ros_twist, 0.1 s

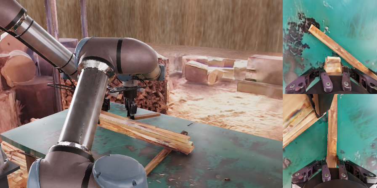R 680 157 28, 0 0 -100, 57 82 0, 37. L 506 206 56, 1 -10 -100, 100 7 0, 55. Camera -405 -634 570, 79 53 -30, 55 -83 0

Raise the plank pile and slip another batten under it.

right_twist: {linear: {x: -0.004, y: 0.000, z: -0.002}, angular: {x: -0.01, y: -0.03, z: 0.04}}
right_gripper: {position: 0.000}
left_twist: {linear: {x: 0.000, y: 0.000, z: 0.000}, angular: {x: 0.00, y: 0.00, z: 0.00}}
left_gripper: {position: 0.014}
